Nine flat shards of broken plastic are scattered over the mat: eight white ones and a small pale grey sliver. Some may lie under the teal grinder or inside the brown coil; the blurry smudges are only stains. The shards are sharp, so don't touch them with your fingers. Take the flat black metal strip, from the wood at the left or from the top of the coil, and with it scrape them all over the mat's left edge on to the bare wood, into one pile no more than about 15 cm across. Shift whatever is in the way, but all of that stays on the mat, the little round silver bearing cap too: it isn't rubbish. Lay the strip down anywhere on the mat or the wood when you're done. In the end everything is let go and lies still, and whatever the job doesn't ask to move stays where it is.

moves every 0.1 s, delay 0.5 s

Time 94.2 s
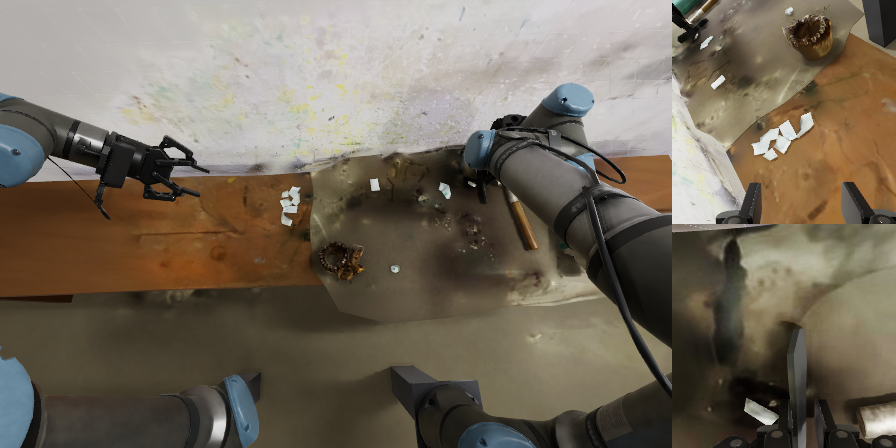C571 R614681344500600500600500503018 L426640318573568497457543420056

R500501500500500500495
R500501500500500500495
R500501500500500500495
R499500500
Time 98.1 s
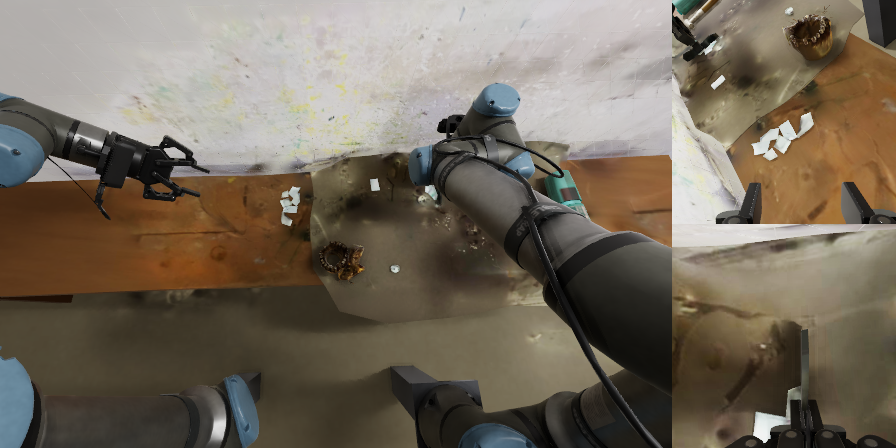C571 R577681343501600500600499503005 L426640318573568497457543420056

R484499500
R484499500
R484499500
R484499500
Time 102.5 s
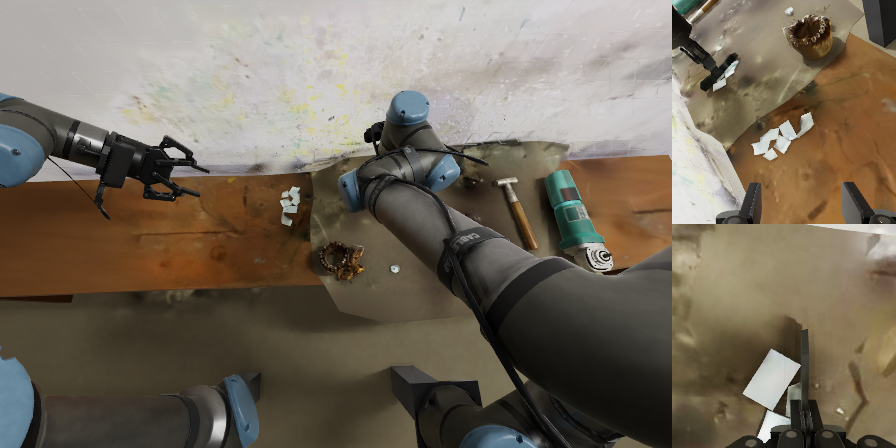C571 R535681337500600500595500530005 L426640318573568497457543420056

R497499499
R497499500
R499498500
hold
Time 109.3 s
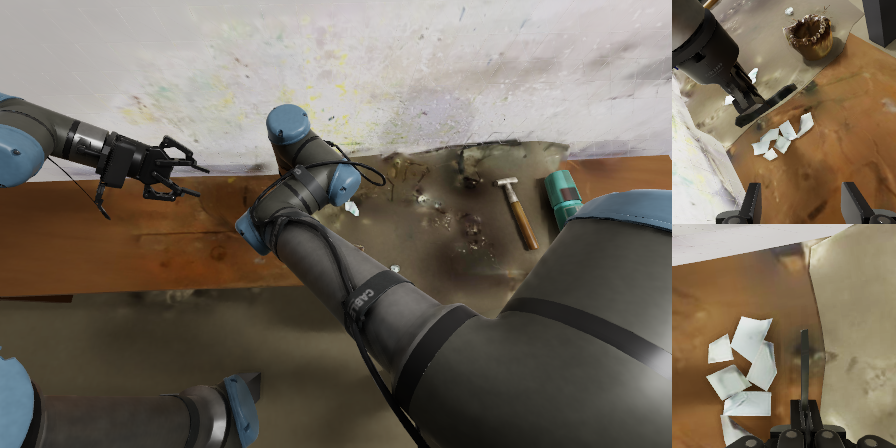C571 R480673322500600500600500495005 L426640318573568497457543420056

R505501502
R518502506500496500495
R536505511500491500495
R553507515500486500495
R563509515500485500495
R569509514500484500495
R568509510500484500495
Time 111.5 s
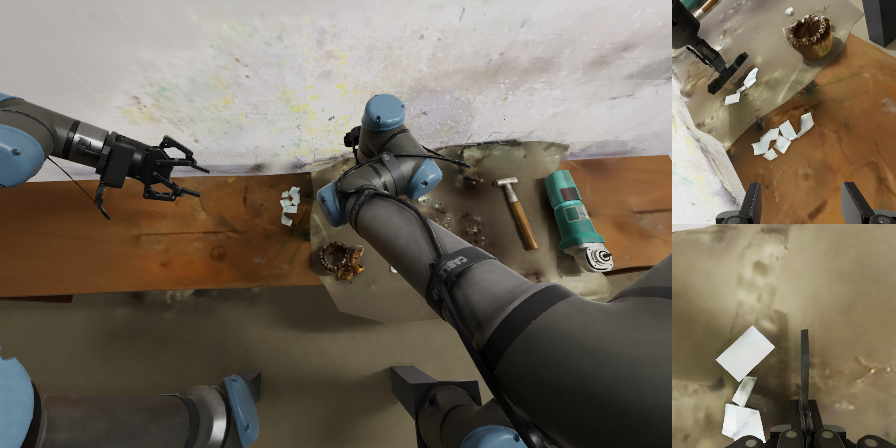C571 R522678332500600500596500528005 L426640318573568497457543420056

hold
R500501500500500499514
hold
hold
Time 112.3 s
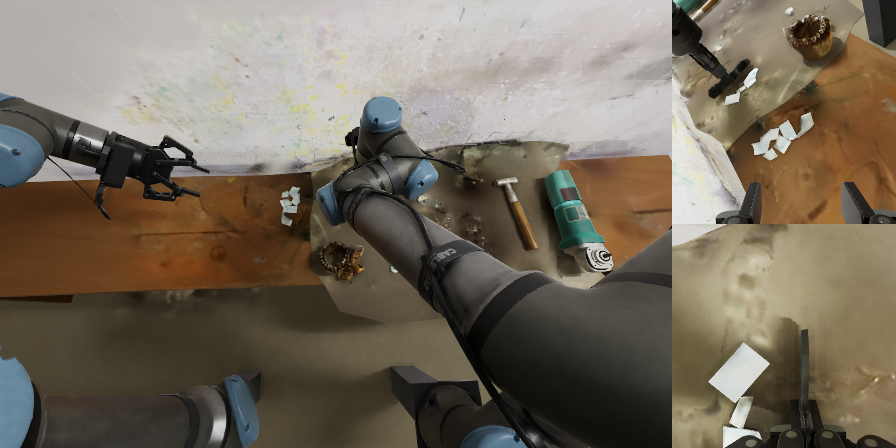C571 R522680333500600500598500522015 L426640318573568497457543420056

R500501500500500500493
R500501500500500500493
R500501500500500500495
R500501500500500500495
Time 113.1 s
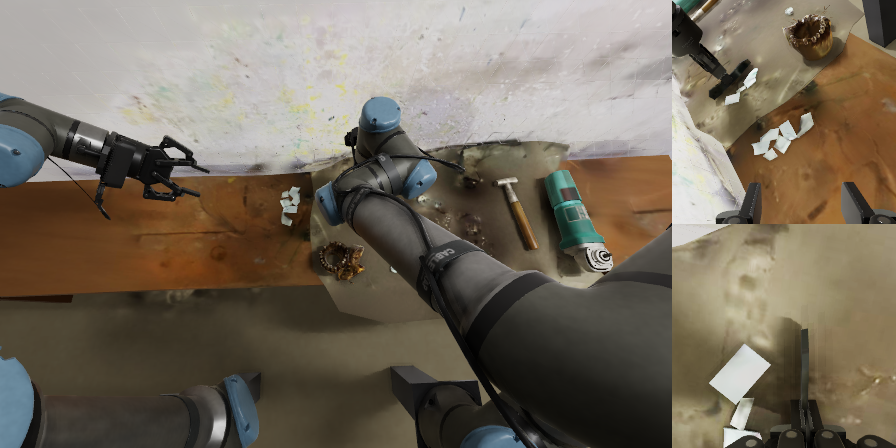C571 R521680333500600500598500522005 L426640318573568497457543420056

R496499499500499500495
R494499498
R489499497500497500495
R486500497500496500495
R484500497500496500495
R484500497500497500495
R484500496500497500495
R485499496500497500495
R485499496500496500495
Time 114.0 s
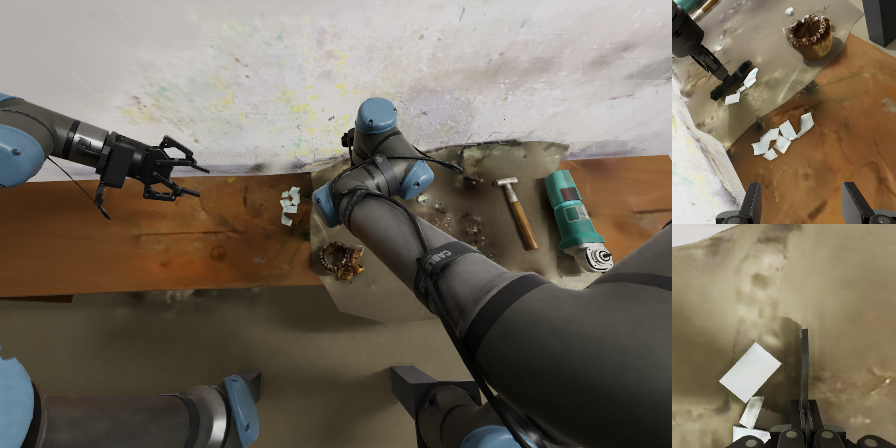C571 R518680332500600500597500525005 L426640318573568497457543420056

R485500495500496500495
R485500496500497500495
R485500496500498500495
R485500496
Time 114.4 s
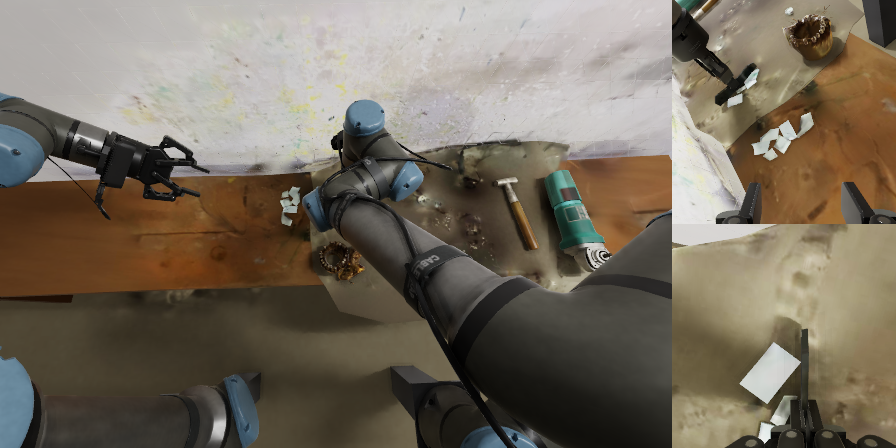C571 R513680331500600500596500529005 L426640318573568497457543420056

R485499495500498500495
R485499495
R484500495500500500495
R485500495
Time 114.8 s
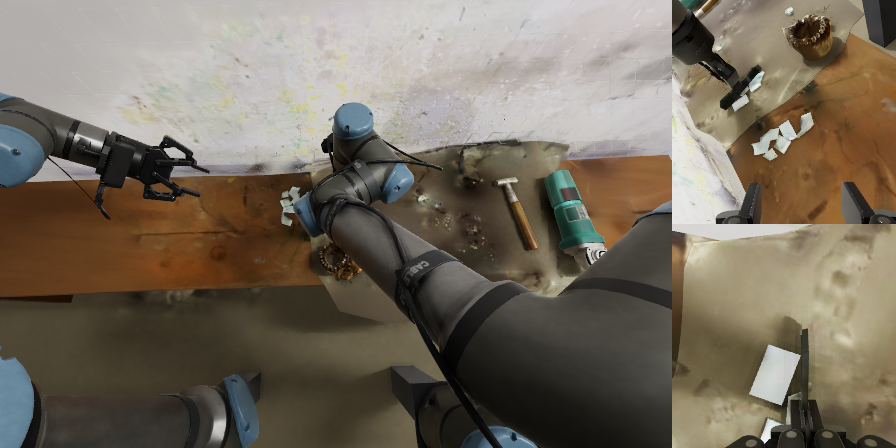C571 R508680329500600500595500532005 L426640318573568497457543420056

R485500496500504500495
R485500496500505500495
R484500496500507500495
R485500496500508501495
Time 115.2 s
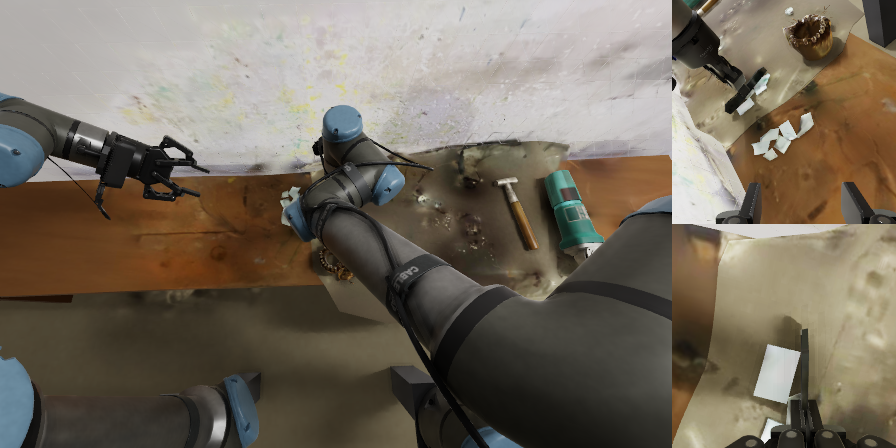C571 R502680327501600500594499534005 L426640318573568497457543420056

R484500496500511501495
R485500497500511500495
R484500497500513500495
R484500499500514500495
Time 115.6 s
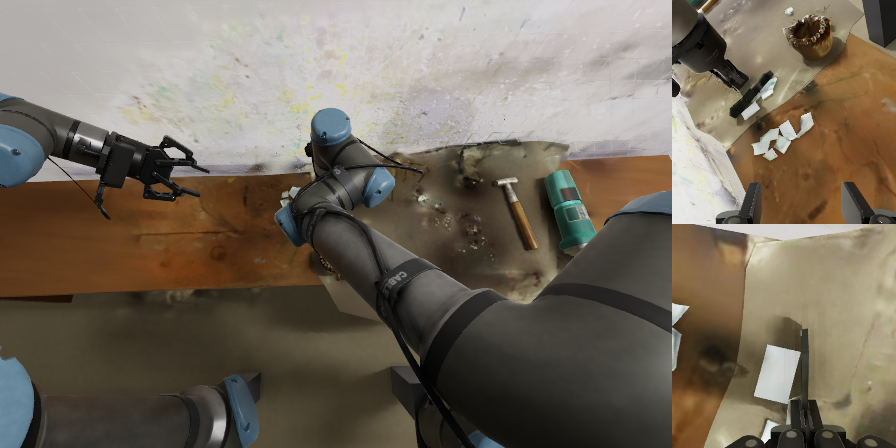C571 R497680326501600500596499528005 L426640318573568497457543420056

R484500499500514500495
R484500500500513500495
R484500500500512500495
R484500501500512500495
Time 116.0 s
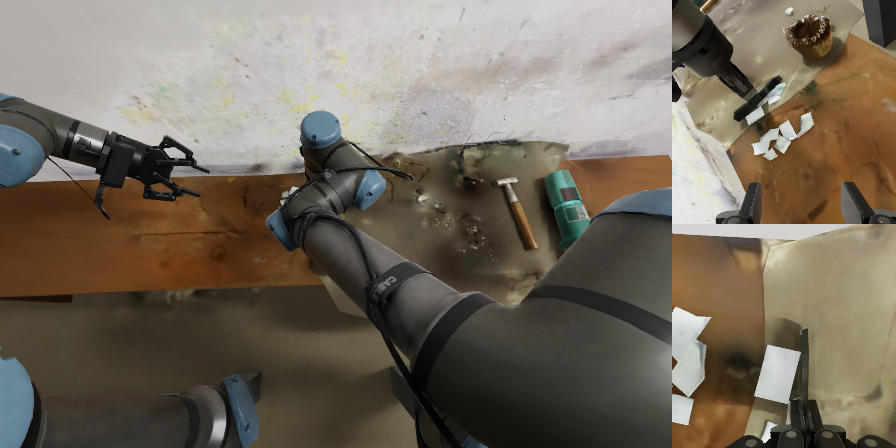C571 R492680324500600500599500515005 L426640318573568497457543420056

R486501501500508500495
R490501501500504500495
R488501501
R486500501
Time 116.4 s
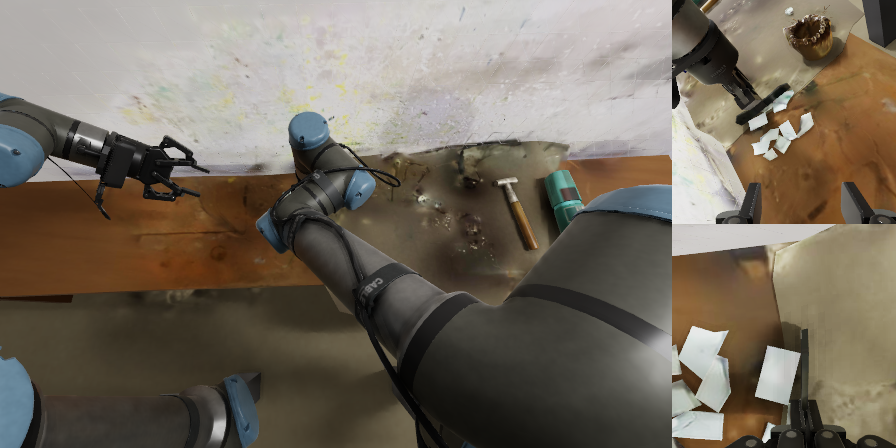C571 R486680324500600500600500497005 L426640318573568497457543420056

R485500501
R490500501
R493500501
R495500501
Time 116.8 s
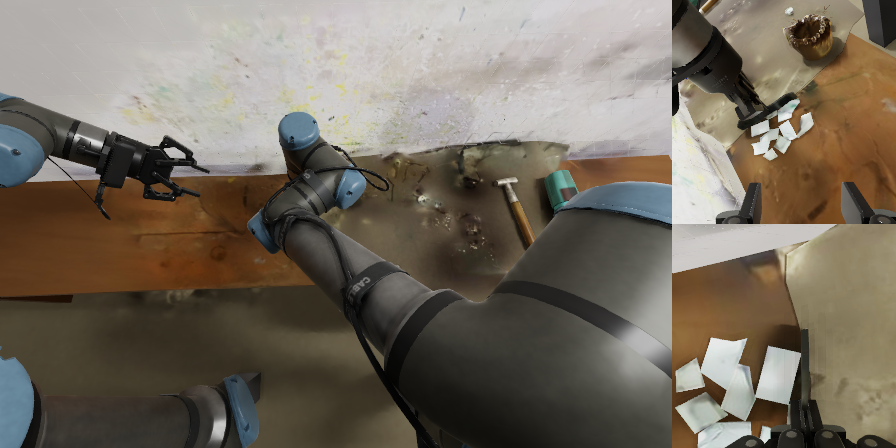C571 R482681324500600500600500490005 L426640318573568497457543420056

R496499500
R498498500
R501495500
R503492500
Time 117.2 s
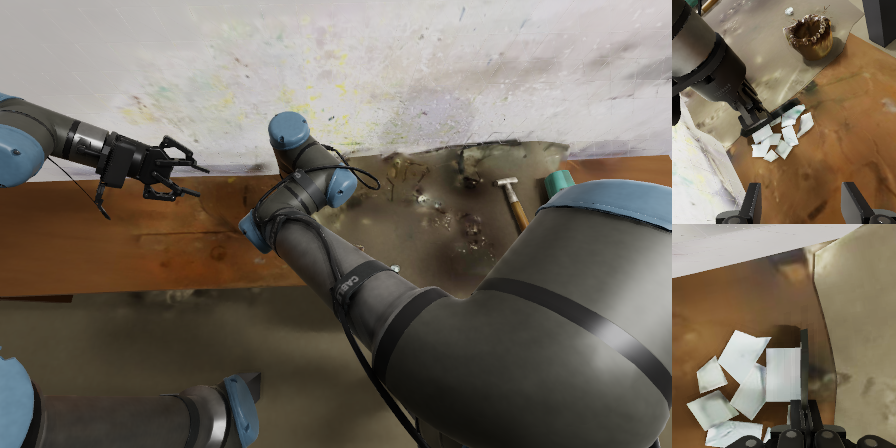C571 R478681325500600500600500490005 L426640318573568497457543420056

R504487500
R504484500
R505484500
R505484500
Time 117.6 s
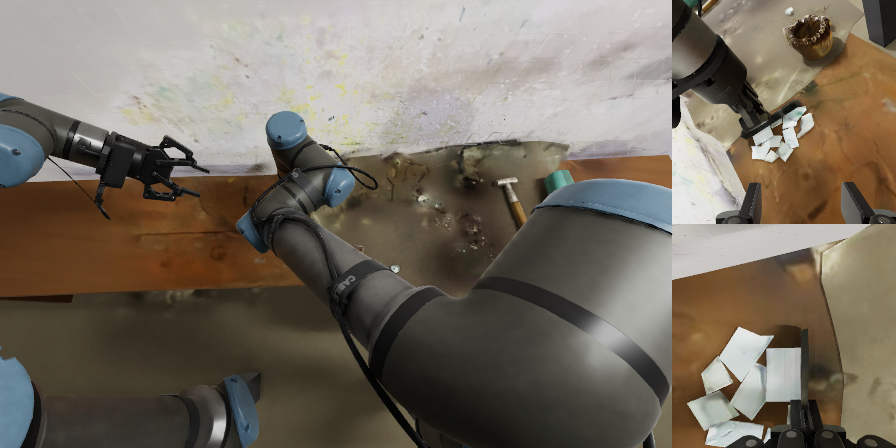C571 R477681325500600500600500490005 L426640318573568497457543420056

R505484501
R504483501
R502488501
R501493501
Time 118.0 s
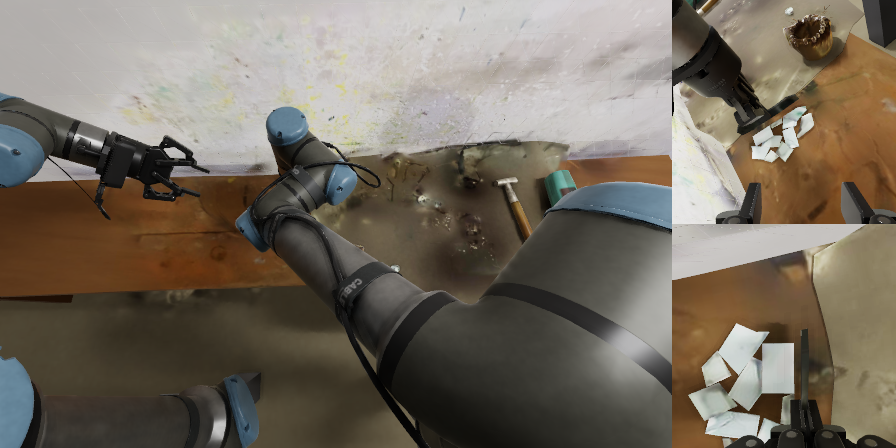C571 R478677324501600500600499491005 L426640318573568497457543420056

R500497501
R500498501
R500498501
hold
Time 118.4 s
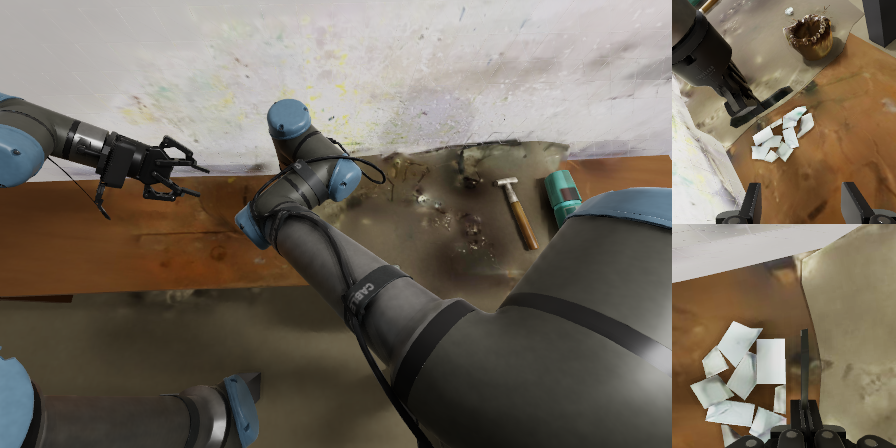C571 R480672324500600500600500491005 L426640318573568497457543420056

hold
hold
hold
R500501500499501501495
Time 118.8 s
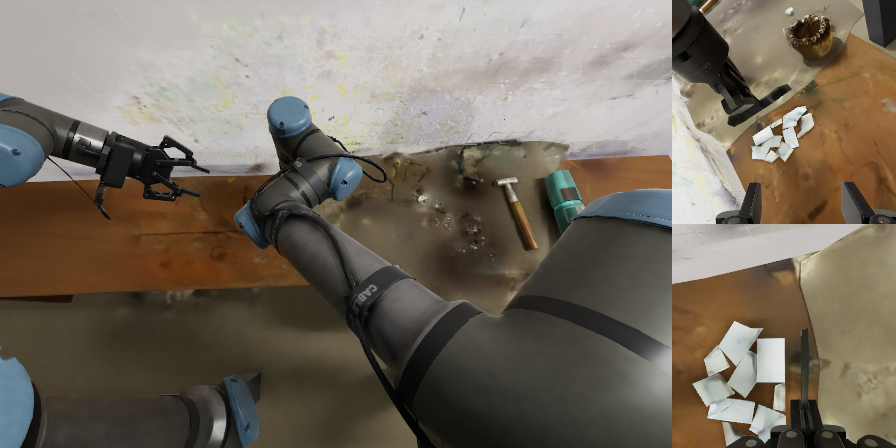C571 R480671325500600500600500490005 L426640318573568497457543420056

R502506501499501505495
R504512503499502511495
R507518503499502516495
R509518503500502520495
R512516501500501522495
R515512500502501524495
R517506498503500525495
R519501495504500524495
R519496492505499521495
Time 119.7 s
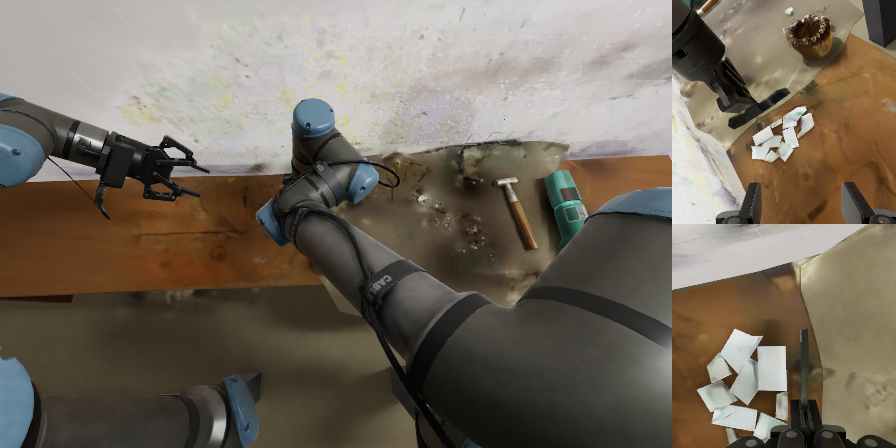C571 R481675326482598499598518488005 L426640318573568497457543420056

R518494491505499518495
R515494491505499514495
R511496494503499509495
R505500496501500503495
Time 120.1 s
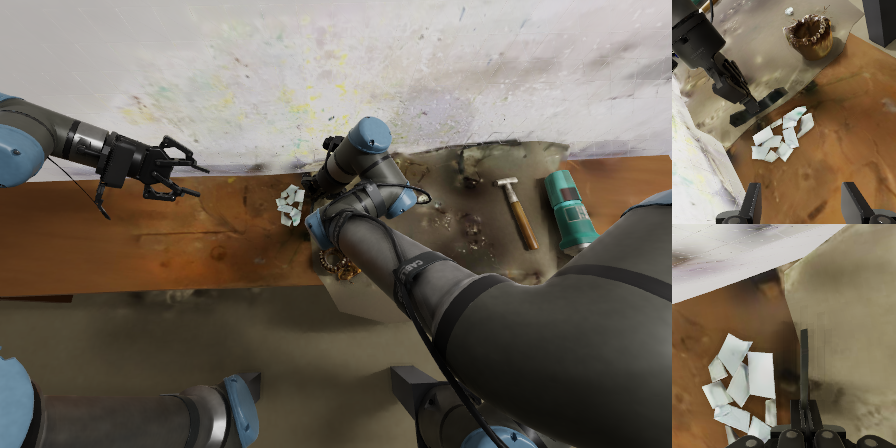C571 R487677326452588502587547489005 L426640318573568497457543420056

R501502498
R500503498
R500502498
R500502499
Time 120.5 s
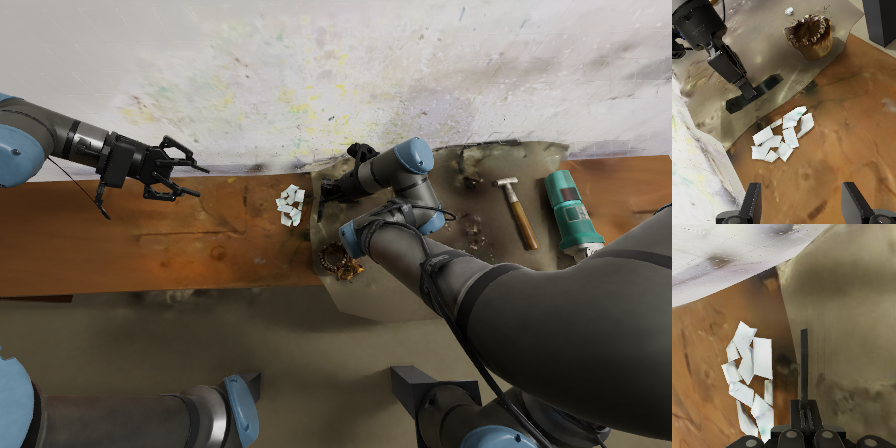C571 R492674324436577507576564493005 L426640318573568497457543420056

R500502499
R500502499
R500502499
hold
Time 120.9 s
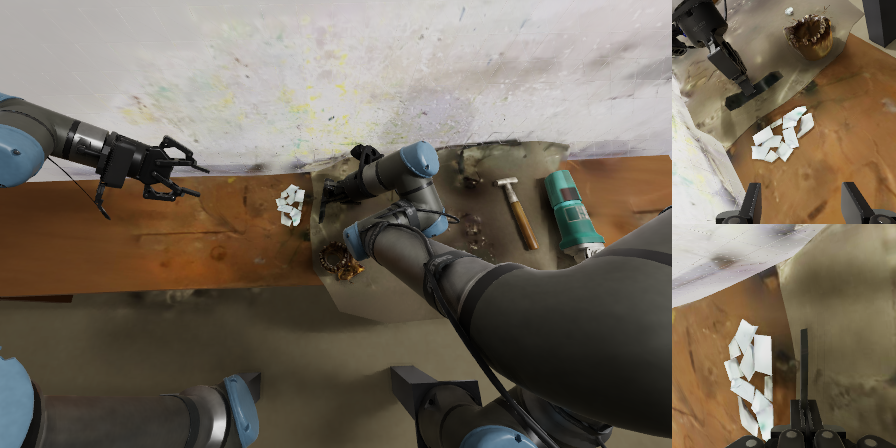C571 R493674323436577507576564492005 L426640318573568497457543420056

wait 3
R500504500
R500508500
R500511500
R500512500
R500509500
R500507500
R500503500
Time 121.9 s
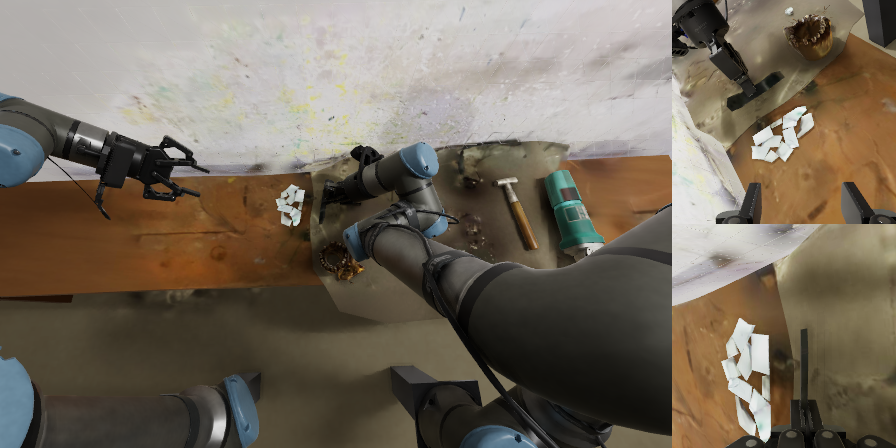C571 R493676323436577507576564492005 L426640318573568497457543420056

hold
R500500500500500500514
R500500500500500500506
R500500500500500500506
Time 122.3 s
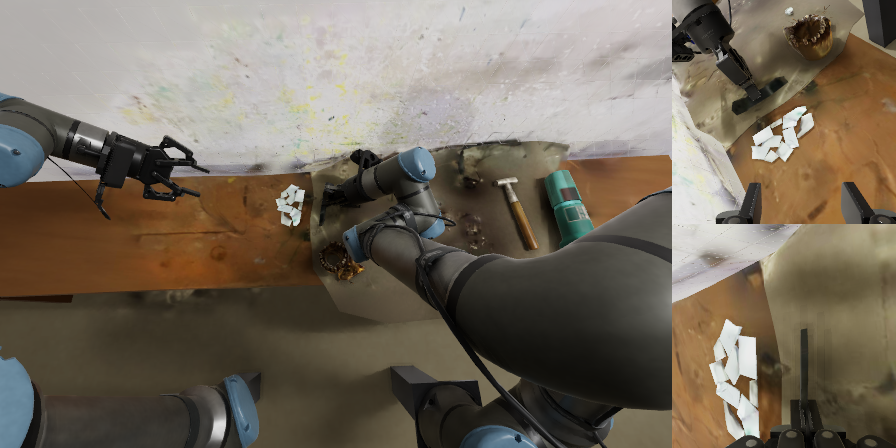C571 R493679323436577507576564492005 L426640318573568497457543420056

hold
R503496499
R507491499
R510487499500500500513
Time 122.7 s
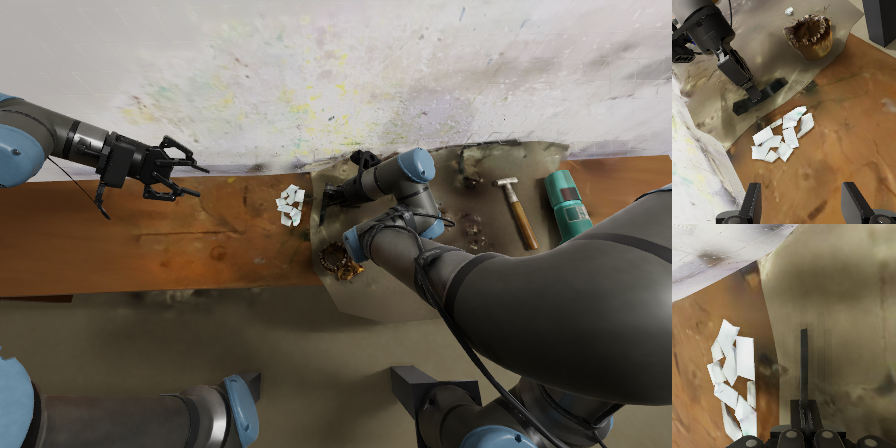C571 R493680323436577507576564492015 L426640318573568497457543420056

R511486500500500500513
R510487499500500500539
R511487499500500501527
R511486499500500501526
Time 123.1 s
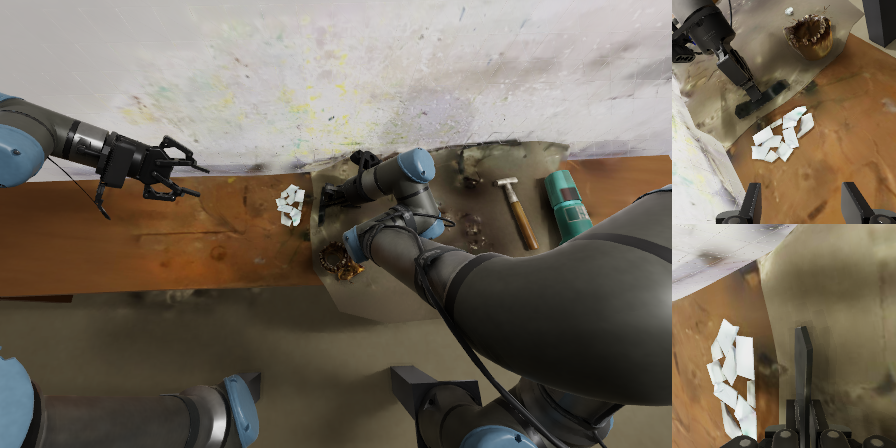C571 R494679323436577506577564492010 L426640318573568497457543420056

R511486500500500500512
R507490500
R503495501
hold
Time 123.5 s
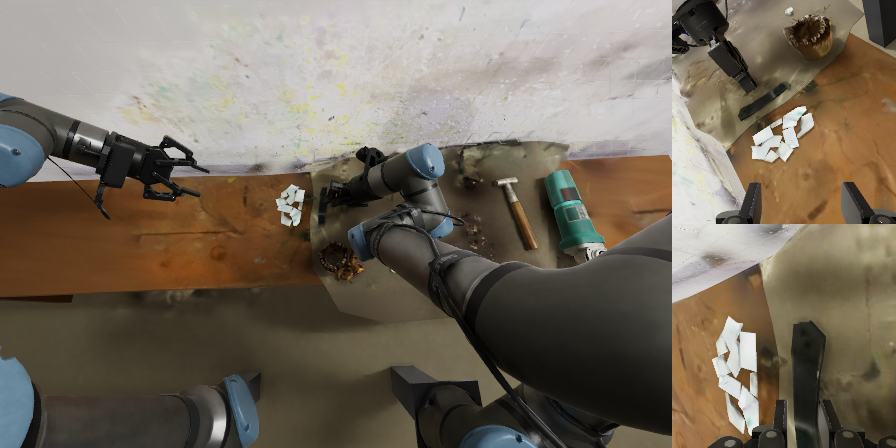C571 R497675323436577506577564493037 L426640318573568497457543420056

hold
hold
hold
hold
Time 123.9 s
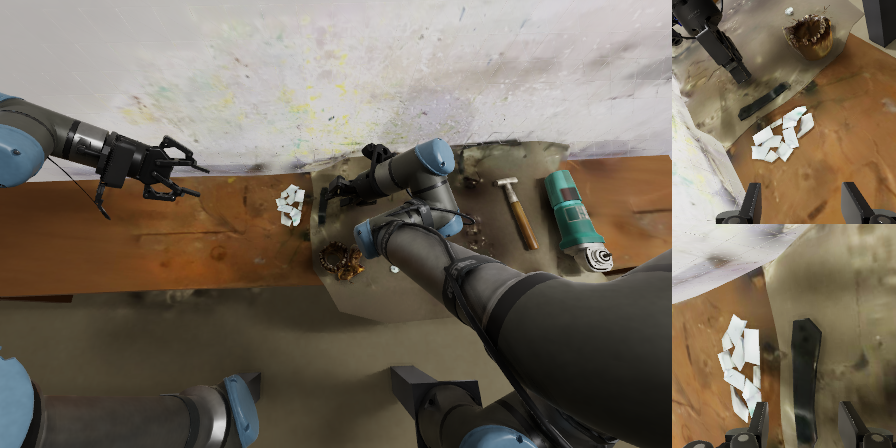C571 R500672322436577506577564493050 L426640318573568497457543420056

R501497500
R502491499500500497500
R504482498499501493500
R507472495498501489500
R510464491497501486500
R515458485497500484500
R519454480498500483500
R523453476499499484500
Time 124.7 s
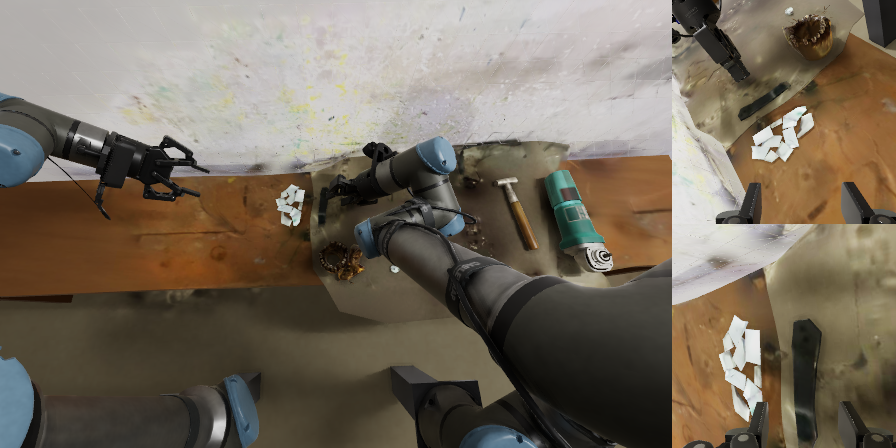C571 R501669322439579506579561492050 L426640318573568497457543420056

R524455474499499485500
R524460475499499487500
R520468479499499489500
R514480486500499493500
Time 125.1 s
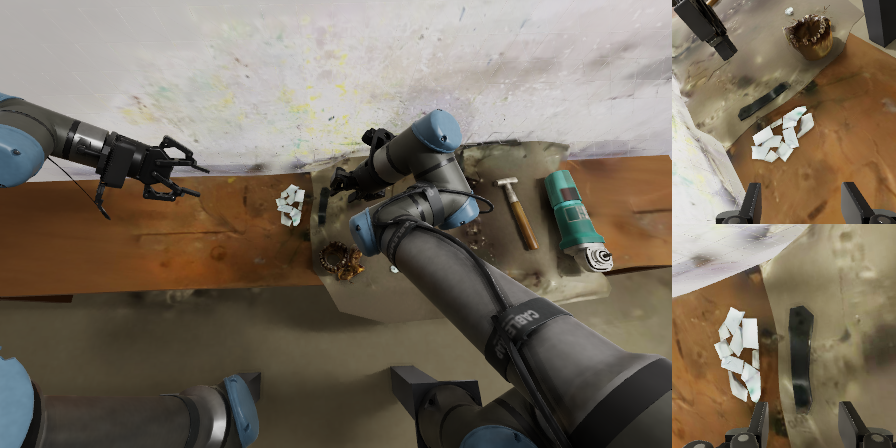C571 R506655318456589504589545490050 L426640318573568497457543420056

R505491493500499497500
R501498498
hold
hold
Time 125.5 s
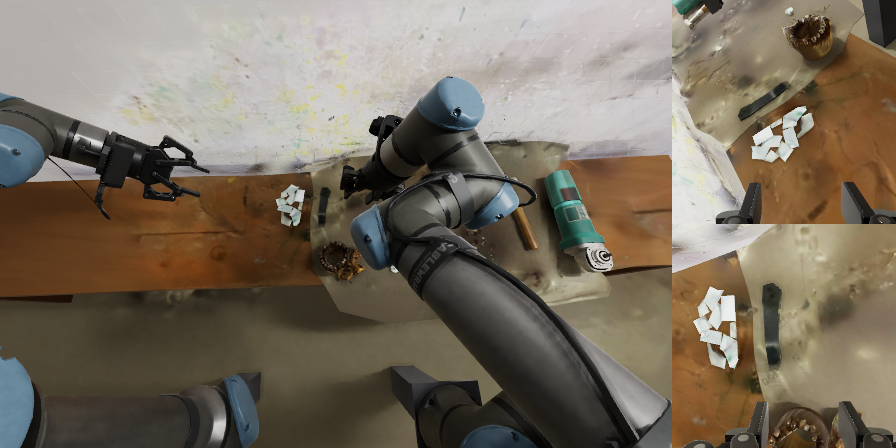C571 R515640309472596503595528490050 L426640318573568497457543420056

hold
hold
hold
hold
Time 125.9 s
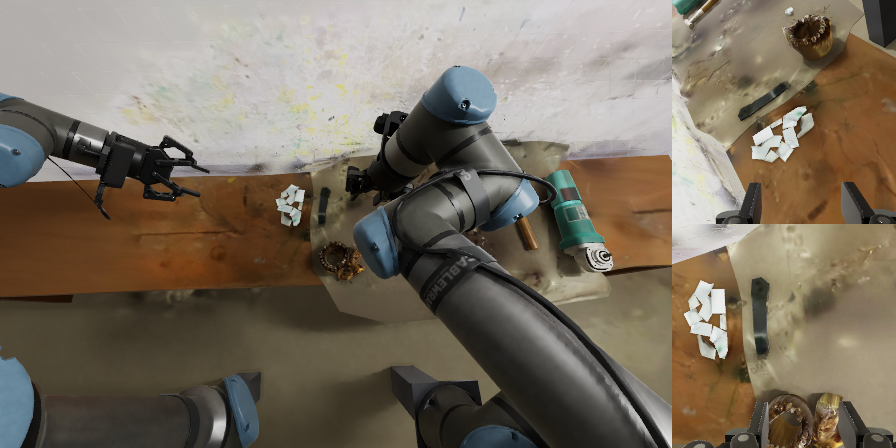C571 R517638308474597503596526491050 L426640318573568497457543420056

hold
hold
hold
hold
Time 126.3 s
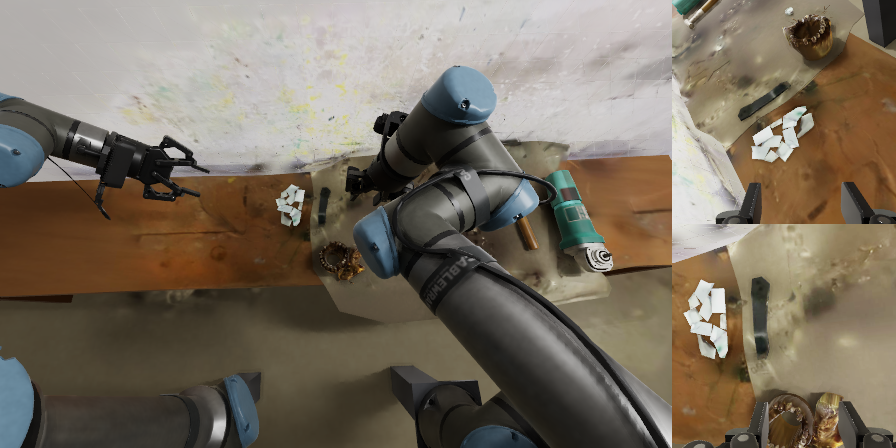C571 R517638308474597503596526491050 L426640318573568497457543420056

hold
hold
hold
hold
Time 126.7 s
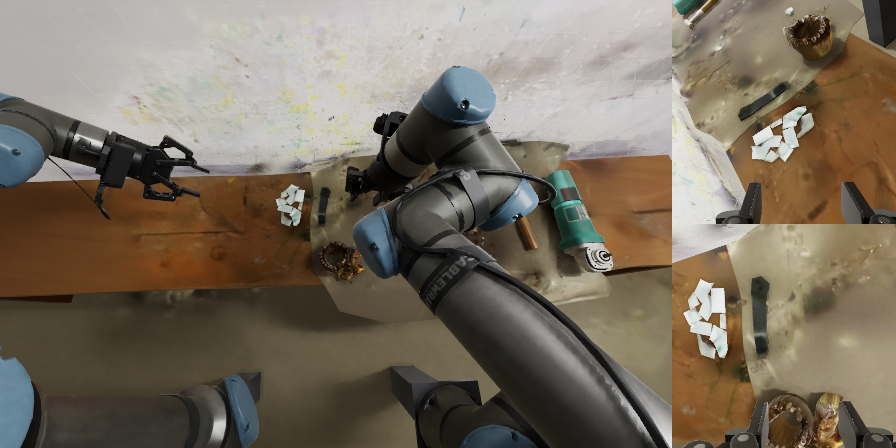C571 R517638308474597502596526491050 L426640318573568497457543420056

done
